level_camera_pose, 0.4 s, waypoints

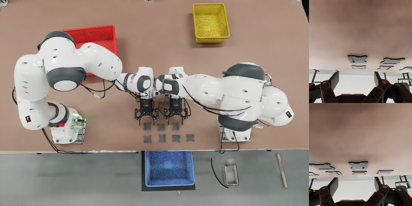R 130 1086 204, 2 59 -81, 100 -1 2, 80. L -46 1085 201, 1 59 -81, 100 3 3, 79. Camera 1128, 0 95 30, 100 0 0
R533771301502559419600499502080 L488771300501559419600503503079

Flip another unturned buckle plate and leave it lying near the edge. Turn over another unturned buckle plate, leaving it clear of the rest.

R533772301502559419600499502080 L488771300501558419600504504080
